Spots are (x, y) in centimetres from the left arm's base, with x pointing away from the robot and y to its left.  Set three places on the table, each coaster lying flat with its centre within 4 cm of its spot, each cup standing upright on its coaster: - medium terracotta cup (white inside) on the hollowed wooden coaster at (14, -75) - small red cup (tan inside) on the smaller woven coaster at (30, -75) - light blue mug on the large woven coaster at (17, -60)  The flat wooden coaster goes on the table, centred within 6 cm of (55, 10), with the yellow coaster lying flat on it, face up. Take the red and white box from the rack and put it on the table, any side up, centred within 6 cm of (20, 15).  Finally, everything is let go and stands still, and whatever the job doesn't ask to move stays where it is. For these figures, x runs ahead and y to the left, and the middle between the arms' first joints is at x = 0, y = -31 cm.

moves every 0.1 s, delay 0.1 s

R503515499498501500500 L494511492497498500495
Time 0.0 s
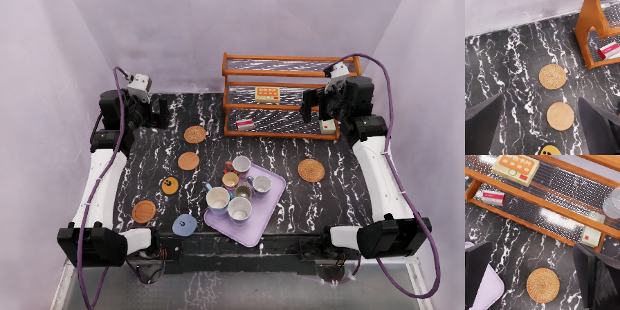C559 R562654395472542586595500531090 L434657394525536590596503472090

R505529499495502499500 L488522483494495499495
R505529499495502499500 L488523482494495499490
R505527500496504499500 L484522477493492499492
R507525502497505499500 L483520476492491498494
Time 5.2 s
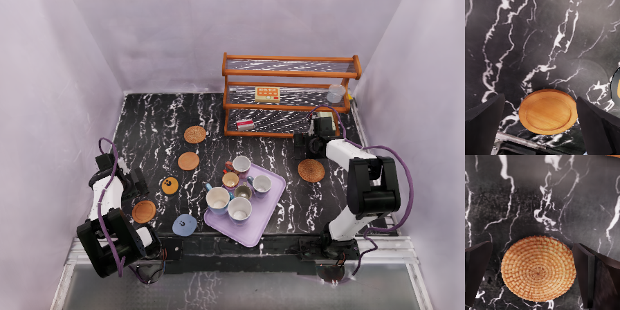C559 R572725390498584555600501504090 L400725344484594531589500546086

L501501498
L501500498
L501500498
L501500498
L501501498
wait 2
L501500498
L501500498
L501500498
R501499504
R503497509
R502499509
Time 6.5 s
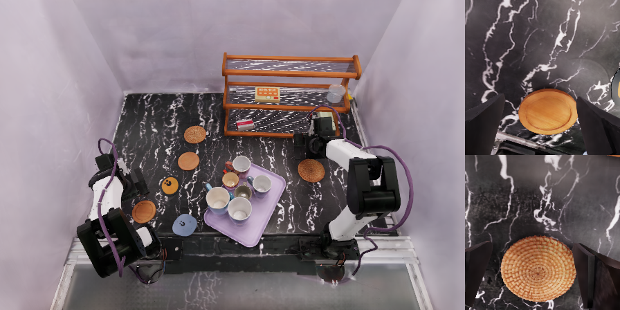C559 R572726390498584554600501503090 L400725344484594531589500546086

R501499509
R499499506
R498500505
R498502505 L503500500
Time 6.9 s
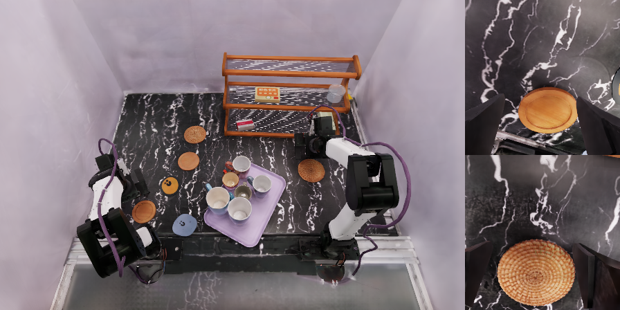C559 R573727391498584554600501502090 L400726343485594530589500546086

R498504504 L507499499
R499505503 L510499498
R499507501 L512499497
R499508499 L510501497
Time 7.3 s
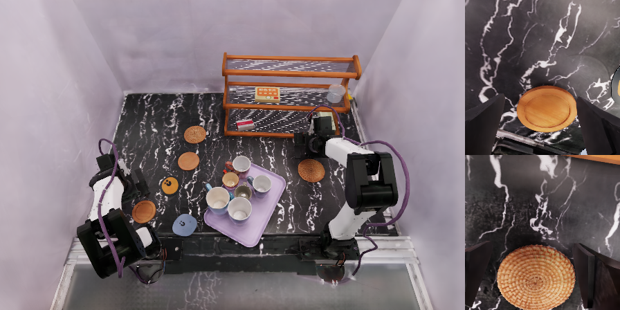C559 R573727392498584555600501502090 L401726343485594529588500547086

R499509498 L506503498
R499511497 L503506499
R499511497 L502506500
R499511497 L501506502
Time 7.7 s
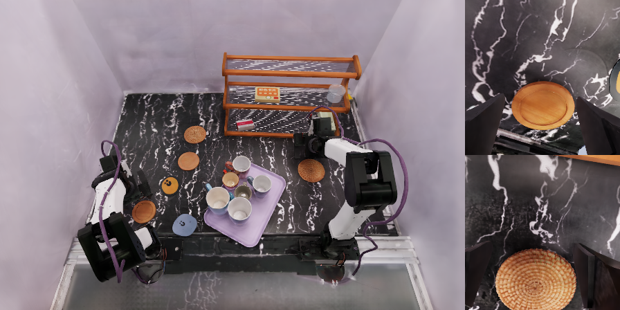C559 R573729393498583555600501502090 L403727341485595528588499548086

R499510497 L500506504
R499510497 L500506505
R499510497 L499507505
R499509494 L500507505
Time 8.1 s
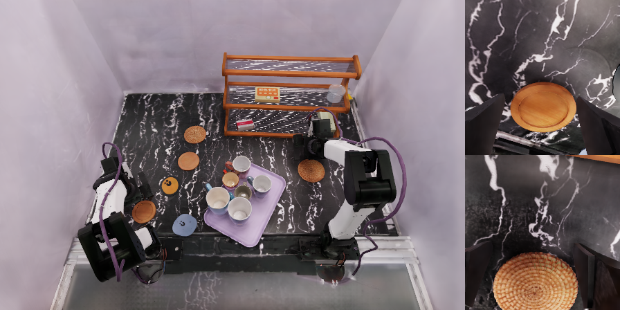C559 R573731393498583556600501502090 L404728341485595528588499548086

R499509490 L500508505
R499509483 L500508505
R499509476497499500500 L499508505
R498509467496498500500 L500507505
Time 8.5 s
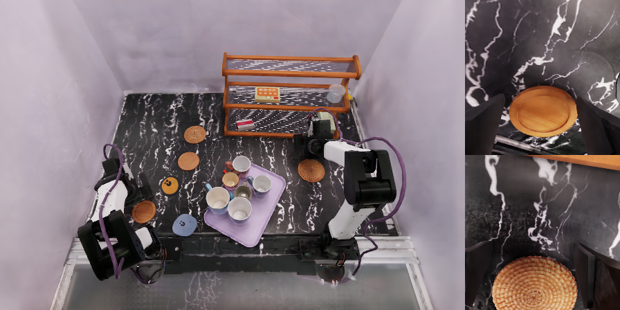C559 R573731394498581559600500502090 L404730341485595528588499548086

R498509459494498500500 L499507506
R497509452493497500500 L500505504
R497509450493497500500 L501504502
R496509447493497500500 L505502495
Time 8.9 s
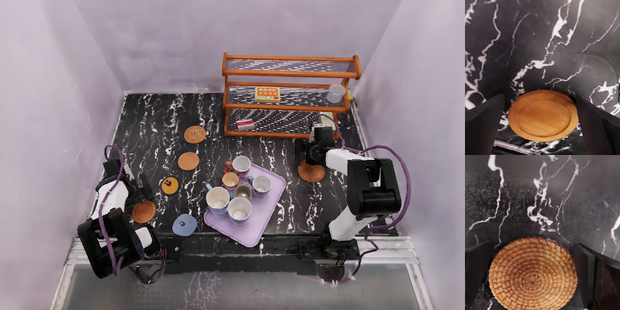C559 R574731387499580560600499504090 L403732341485595528588500548086

R495508446493496501500 L509502488
R495508445493496501500 L513502479
R496508444493496501500 L516502473
R495508447494496501500 L517502471
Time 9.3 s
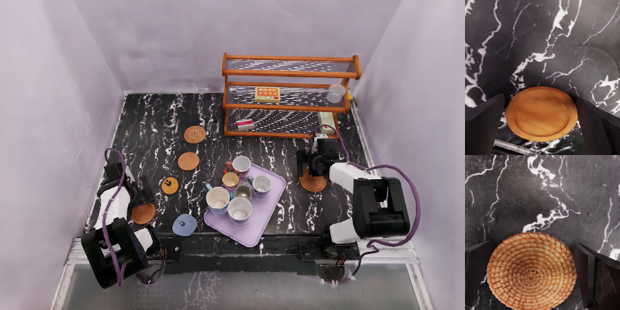C559 R574731375499580559600499504090 L405732338483593531588500548086

R496508451494496501500 L516503473497502499500
R495507458494496501500 L515503476497502499500
R495507469494496501500 L511503483497502499500
R495507473494496500500 L508503489497501499500
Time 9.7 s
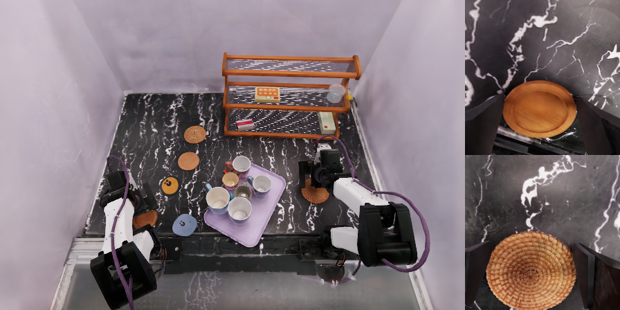C559 R575731364498581559600499504090 L408732332483593532588500548086

R494507475495496500500 L505503494
R494507474495497500500 L503503496
R494507475495497501500 L503503496
R495507477495497501500 L503503496
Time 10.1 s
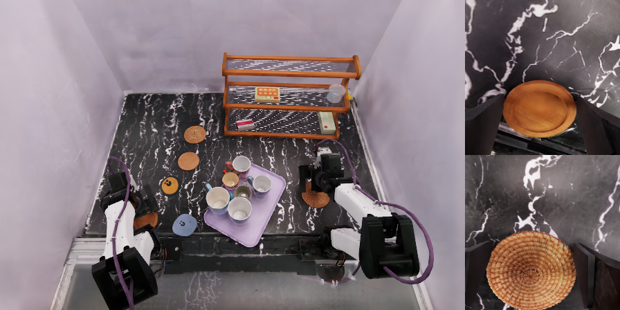C559 R574731359498581558600499505090 L409732330483594531588500548086

R496507478495497501500 L503503497
R496507477495497501500 L503503497
R496507479496498501500 L503503497
R496507482496498501500 L503503497
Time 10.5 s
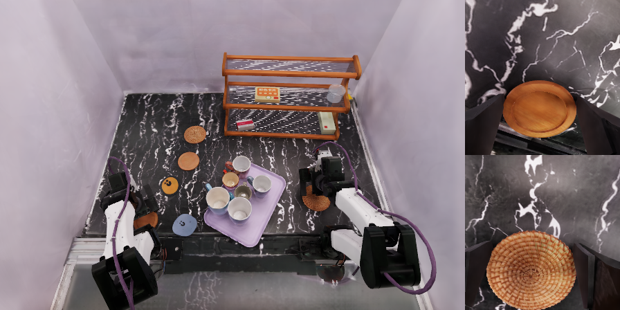C559 R574731357498581558600499505090 L409732330483594531588500548086

R496507485496498501500 L503503497
R495507488495497501500 L503503497
R495507488495497501500 L503503497
R495506489496497501500 L502502497
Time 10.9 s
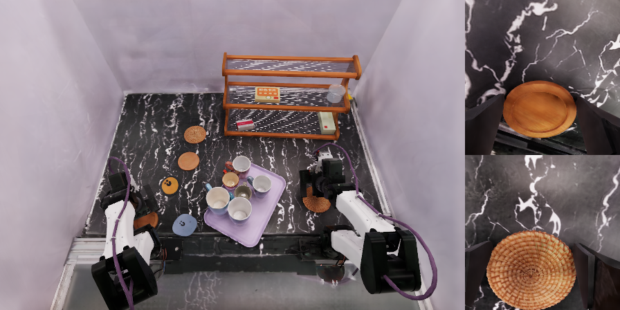C559 R574731355498581558600499505090 L409732330483594530588500547086

R495507488496498501500 L501502498
R495507488496498501500 L501502498
R495507488495498501500 L501502498
R495507489495497501500 L501502498
R496507489496497501500 L501502498
R496507489496497501500 L501502498
R495507489496498501500 L501502498
R495507489496498501500 L501502498
R496506489496498501500 L501502498
R496506489496497501500 L501502498
R495507489496497501500 L501502498
R495507489496498501500 L501502498
R495507489495498501500 L501502498
R495506489496498501500 L501502498
R495506489496497501500 L501502498
R496507489496497501500 L501502498
R495506489496497501500 L501502498
R495506489496498501500 L501502498
R496506489496498501500 L501502498
R496507489495498501500 L501502498
R497503492496497501500 L501502498499501499495
R498500495496497501500 L501502498499501499495
R499495498496498501500 L501502498499501499495
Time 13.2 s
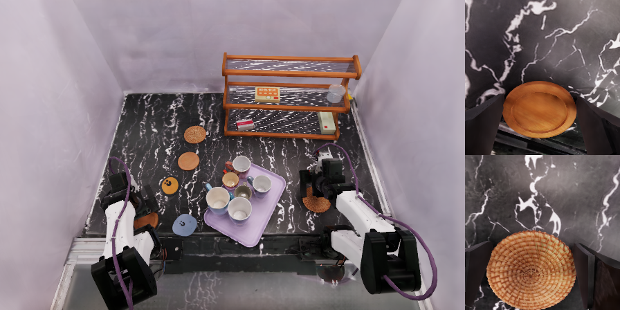C559 R574731355498581558600499505090 L410732330484594530588500547086

R499490500496497501500 L501502499499501499505
R499481501496497501500 L500501499
R497473502498497501500
R496463501498497501500 L500488500
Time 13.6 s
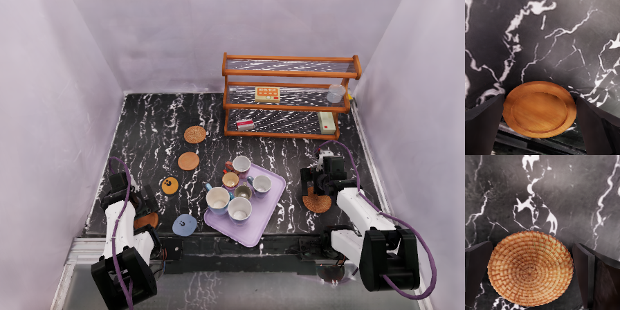C559 R575729356498582557600499505090 L410732330484594530588500547086

R496456498498497501500 L500476500
R496456495498497501500 L505459504501505500500
R496461492497497501500 L510444511504509501500
R496478489495497500500 L518443519506512501500
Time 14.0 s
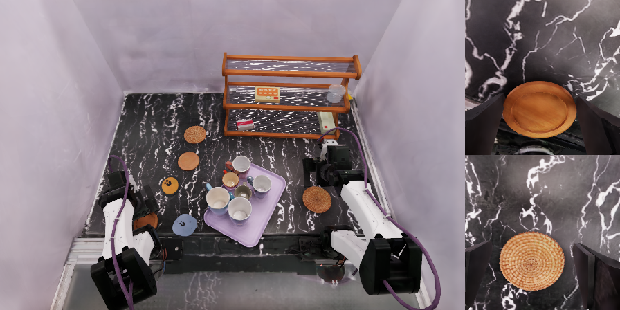C559 R575715359498581559600499505090 L411727328485595527589501546086

R496491488495497500500 L526450519505512500500
R496498489495497500500 L530459517503509499500
R496499492497497501500 L521471512502504500500
R496497494498497501500 L521472515504502500500
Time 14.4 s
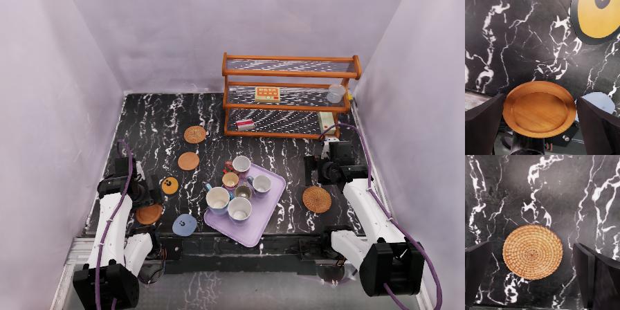C559 R575712357498583556600499505090 L419714334491594532595499530086

R496496496499497501500 L523471518505502500500
R496496496499497501500 L529466524506505500500
R496496497499497501500 L523470523507503500500
R496496497500497501500 L523472523507502500500
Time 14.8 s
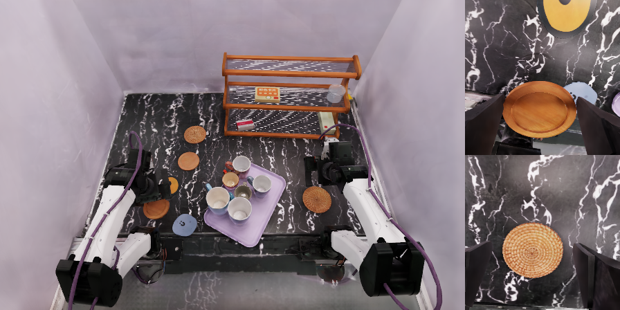C559 R575712357498583555600499505090 L428709337494594533598499522086

R496496497500497501500 L525473523507503500500
R496496497500497501500 L532469527507505500500
R496496497500497501500 L526473524507504499500
R496496497500497501500 L526474524507503498500
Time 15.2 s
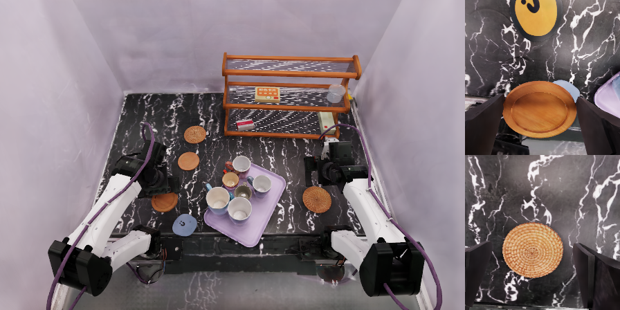C559 R575712357498583555600499505090 L437704342496594534599499514086

R496496498 L528474525507504498500
R497496499 L535471529508507498500
R498497500 L530475525508506498500
R499497501 L529476525508505498500
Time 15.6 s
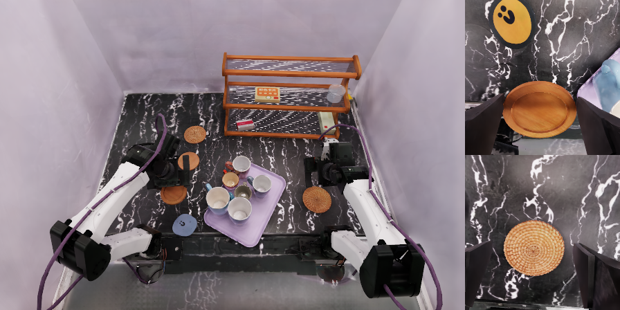C559 R574712356496584555600500507090 L445699346499594535600498507086

R499496501 L531475527508505498500
R499497501 L539471532509507498500
R499496501 L532476527508506497500
R499496502 L531477526508506497500
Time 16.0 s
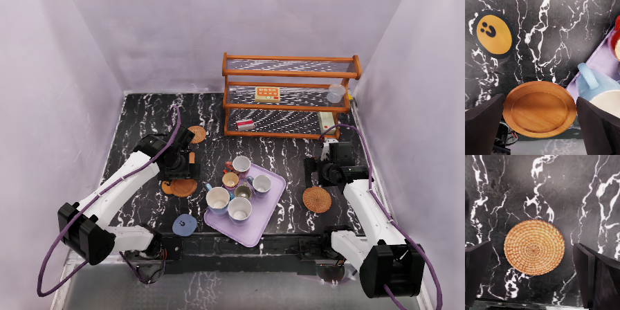C559 R574712356496584555600500507090 L455696352502593537600499499086

R499496502 L533476527508506497500
R499496502 L541473532509508497500
R499497502 L534477526508507497500
R499497501 L533480525507507497500
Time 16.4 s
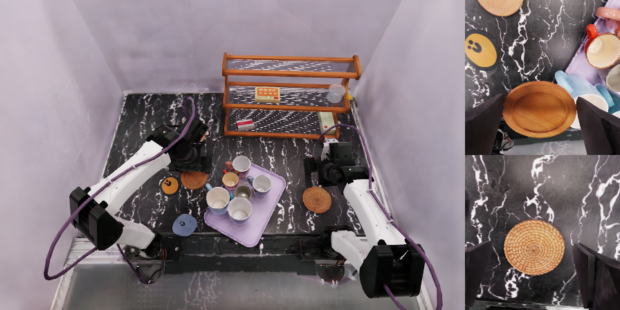C559 R574712356496584555600500507090 L464693357505592538600498492086

R499497501 L534478527508508497500
R499498501 L542475531508510496500
R499497501 L535479525508509497500
R499498501 L534481524507509497500
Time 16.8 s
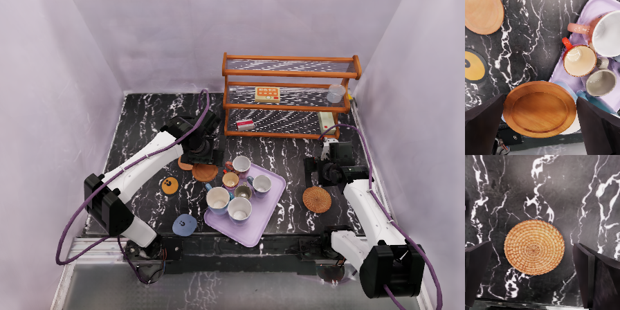C559 R574712356496584555600500507090 L474690363508591540599497486086

R499497501 L536481525507510497500
R499498502 L544479530508511496500
R499498502 L536482524507510497500
R499498501 L535485522506510497500
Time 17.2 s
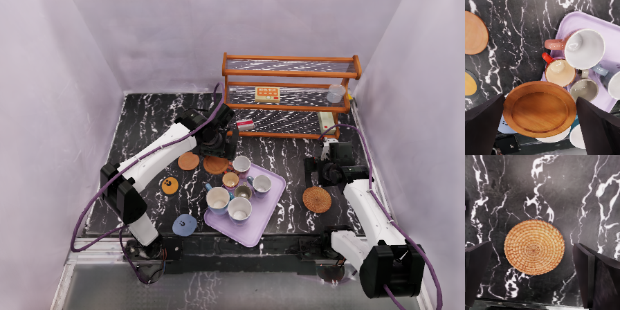C559 R574712356496584555600500507090 L483688368511591541598497479086

R499498501 L537483523507511496500
R500497502 L545482528507513496500
R500497502 L537485521506511496500
R499497502 L537488520505511497500
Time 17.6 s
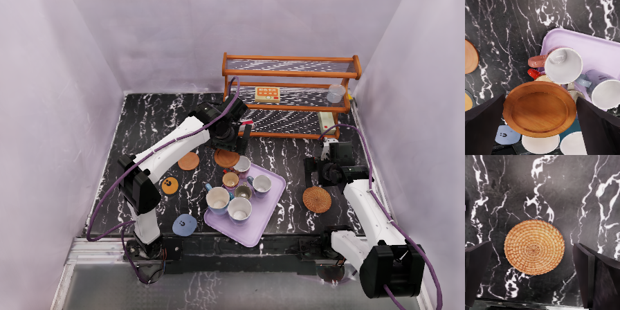C559 R574712356496584555600500507090 L493688374515589542596498472086

R499498501 L537490520505512497500
L545487525506513496500
L537489519505512496500
L535494517504512497500
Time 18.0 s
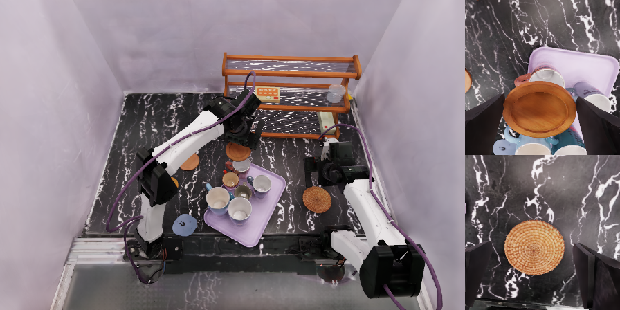C559 R574712356496583555600500507090 L505688381519588543593498463086

L535496517504512497500
L542495522506513495500
L535496517505511496500
L533503514505512496500
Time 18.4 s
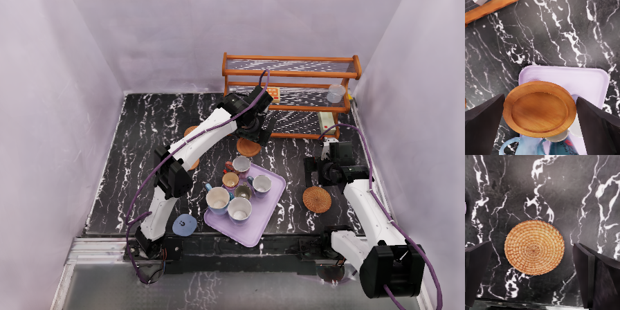C559 R574712356496583555600500507090 L513690386523587543590498456086

L533504515506513495500
L539506520508514493500
L536500519509512492500
L536505519509512492500
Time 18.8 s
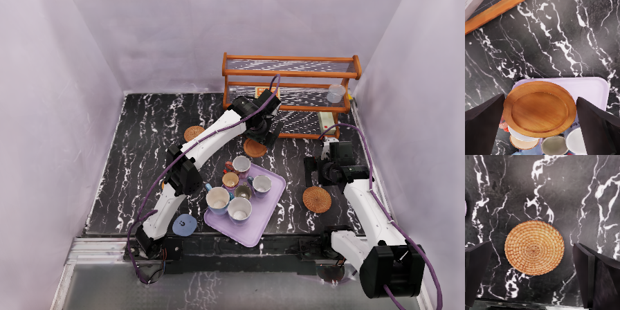C559 R574711356496583555600500507090 L522698390526588541585500447086

L534508518508513492500
L537515520508514492500
L531515517507512493500
L526520514505512495500
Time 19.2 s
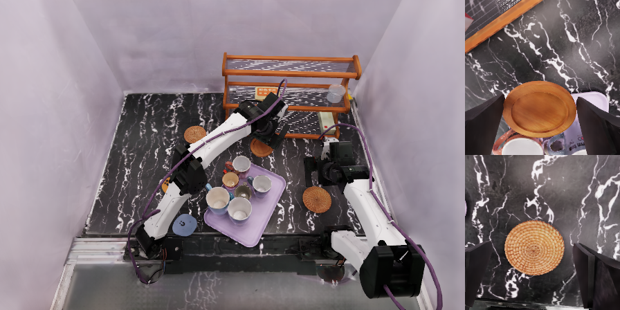C559 R574711356496583555600500507090 L528704393531585541580499440086

L522518510504512496500
L522514510505512496500
L519516509504512496500
L516512508503510497500
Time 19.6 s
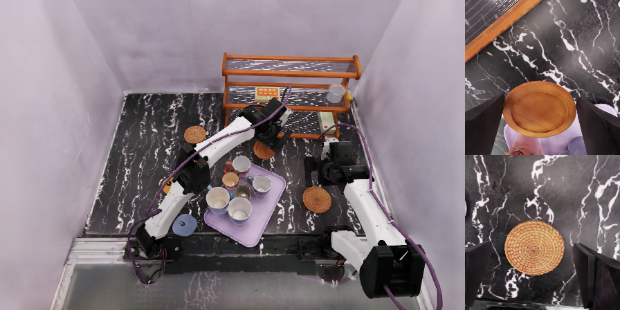C559 R574711356496583555600500507090 L531711395534585540576500435086

L515508507504509496500
L514504507504508495500
L514500507505507494500
L513498507505506494500
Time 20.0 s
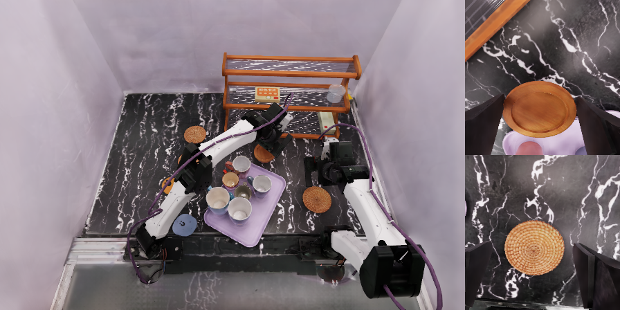C559 R574711356496583555600500507090 L533719395534587537572501431086

L514494507505506493500
L513492508505506493500
L513491507505506493500
L513488507505506493500
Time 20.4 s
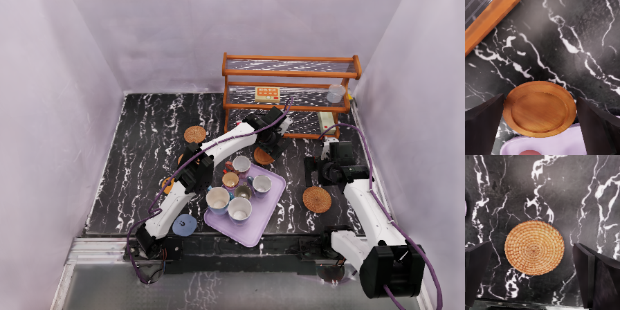C559 R574711356496583555600500507090 L533723395535587535570501429086

L513485506505505494500
L513481507506504493500
L512481506505504493500
L511481507505504494500
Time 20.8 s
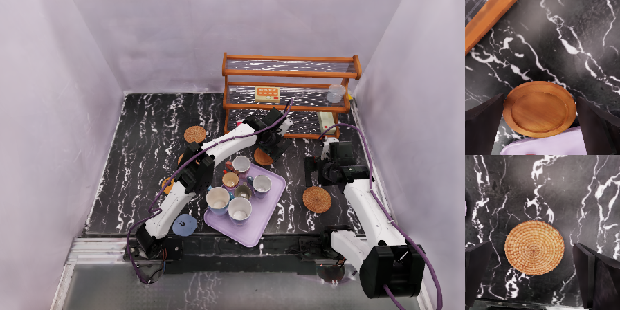C559 R574711356496583555600500507090 L533725395536587535569501428086

L511480507505504494500
L512479506505504494500
L512479506505504494500
L511479507505503494500
L511479507505503494500
L511479507505503493500
L511479507505503493500
L511479507505503494500
L511479506505503494500
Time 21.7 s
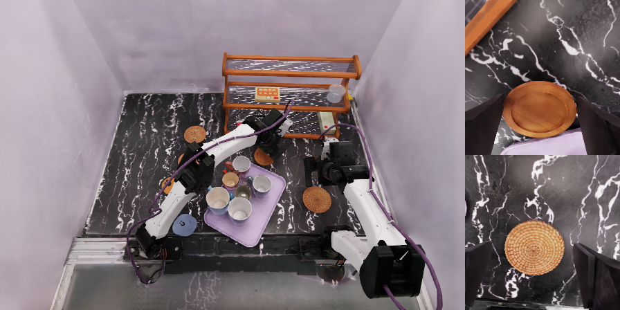C559 R574711356496583555600500507090 L533725395536586535569501428086

L511479506505503494500
L510479507505503494500
L510479507505503494500
L510479507505503494500
L511479506505503494500
L511479506505503494500
L510479506504503494500
L509479506504503494500
L509479506504503494500
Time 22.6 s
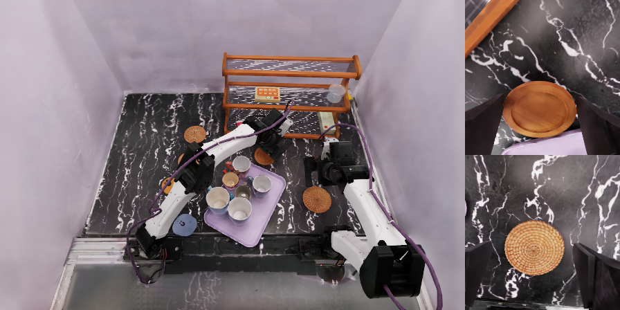C559 R574711356496583555600500507090 L534725395536586536569501428086

L510479505504503494500
L510480505504503494500
L512483506504503494500
L514486507505503494500
L514490507505503495500
L513493508504502495500
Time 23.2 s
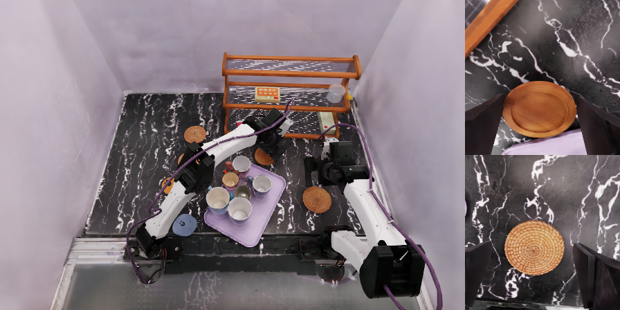C559 R574711356496583555600500507090 L534725395537586536568500427086

L511497508504502495500
L510500508503502496500
L510502506503502496500
L508505504502502497500
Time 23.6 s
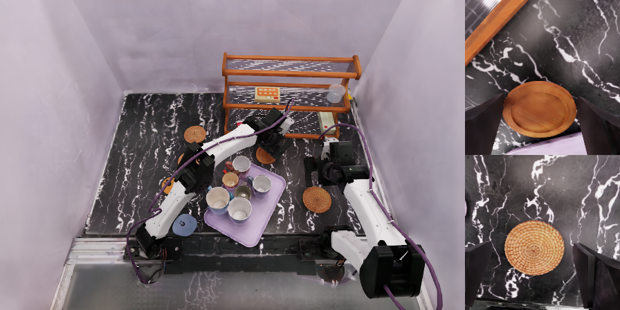C559 R574711356496583555600500507090 L535724396539584537568500427086

L507505504502502498500
L506504504502502498500
L507502504502502498514
L506502504502502498505
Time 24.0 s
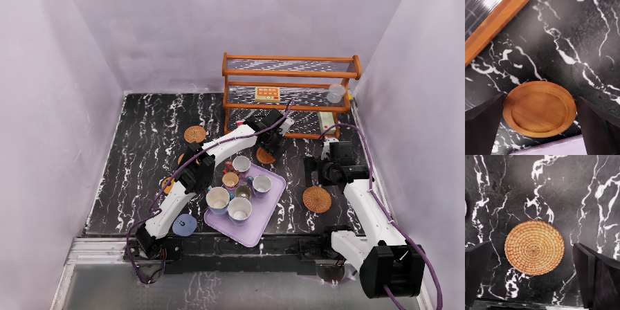C559 R574711356496583555600500507090 L536725397539584537568500427086

L505502503
L505503503
L505503503
L505502503
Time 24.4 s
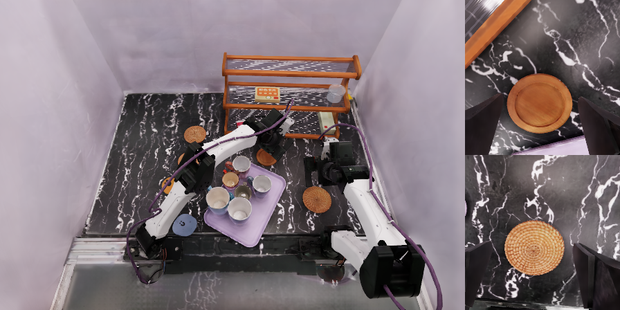C559 R574711356496583555600500507090 L536725397540584538568500427090

L507502505
L509502506
L511490509502502497500
L513475511504502495500
L504459510504500495500
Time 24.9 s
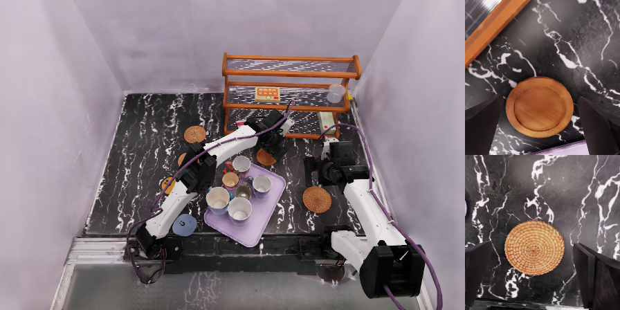C559 R574711356496583555600500507090 L537727398539584537568500427090

L495450508502498496500
L491457505501498498500
R492501506499498499495 L479457504500496499500
R485503512498495499495 L467464504498494500500
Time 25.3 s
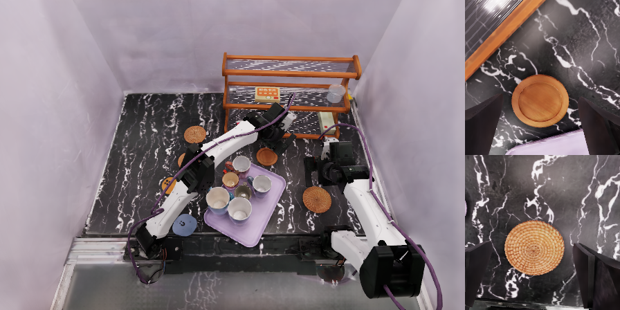C559 R574711356496583555600500507090 L537719398540583538568500427090

R479504518498494499490 L455464504496492502500
R484504516499496499492 L463461504498493500500
R483503520500495498494 L463459504500492498495
R480501525501492498500 L461463500500493498495
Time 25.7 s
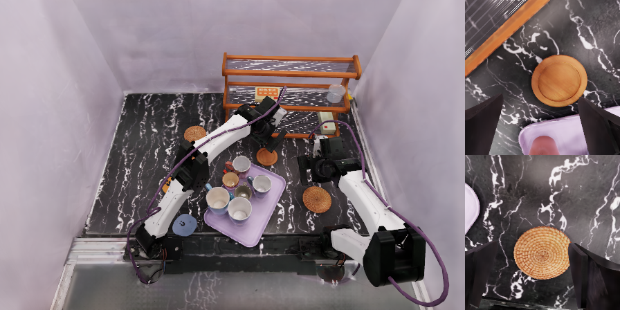C559 R568713359491586551599500516078 L526715400534587536573500432089

R474502530500489497500 L456466498499492498490
R480503525500491498500 L466466503501493497493
R479503524500490498507 L466467505502493496495
R478503524500488497507 L464470503501493497500
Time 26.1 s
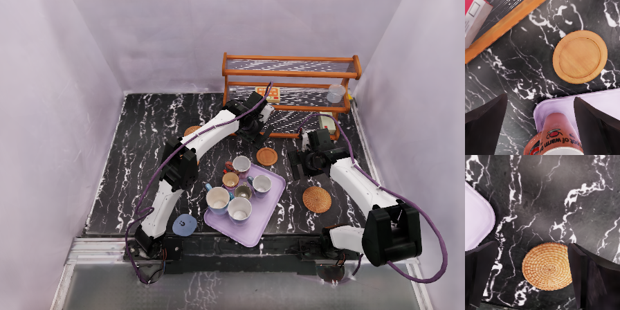C559 R562714365488588547597500525078 L514711399529589536578500437079

R472504527500485497506 L458474500500492498500
R477505522500487498500 L467473503501494497500
R478505521500487498500 L465473503502493497507
R476505522499486498500 L463475501501493497507
